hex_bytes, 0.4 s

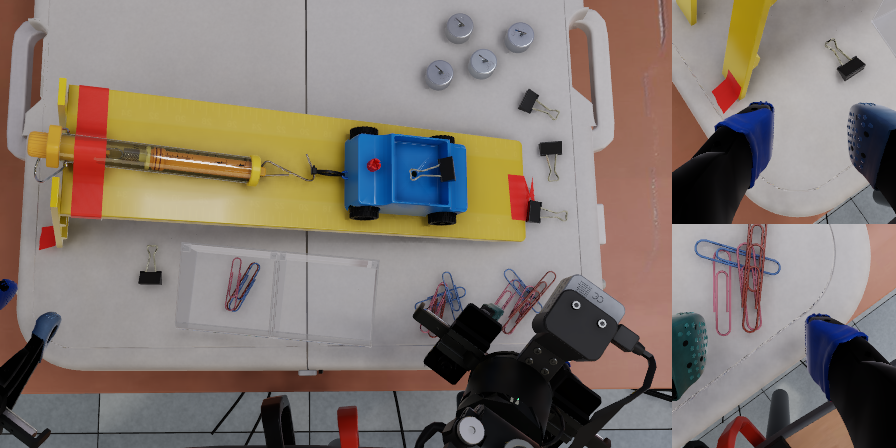R 135 598 -1, 29 87 41, 80 1 -60, 43. L -252 544 20, 42 68 60, 82 0 -57, 36. Camera 638, -2 99 16, 100 2 0

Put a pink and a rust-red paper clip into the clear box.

7E77FB8437827D489E93A7FB7FE801800800800A13
